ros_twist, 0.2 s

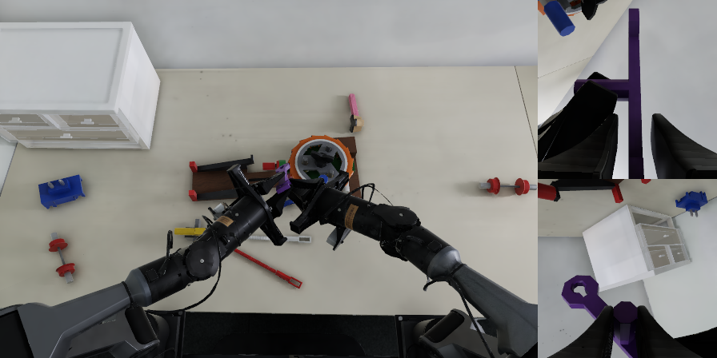R 263 -4 254, 48 79 -39, -73 60 32, 14. L 260 16 289, 73 -60 -31, 66 51 56, 21. Camera -11 4 989, 37 5 -93, 2 -100 -4

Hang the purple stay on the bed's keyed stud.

right_twist: {linear: {x: -0.003, y: -0.002, z: -0.002}, angular: {x: 0.00, y: 0.00, z: 0.00}}
right_gripper: {position: 0.000}
left_twist: {linear: {x: -0.016, y: 0.013, z: 0.004}, angular: {x: 0.00, y: 0.00, z: 0.00}}
left_gripper: {position: 0.021}
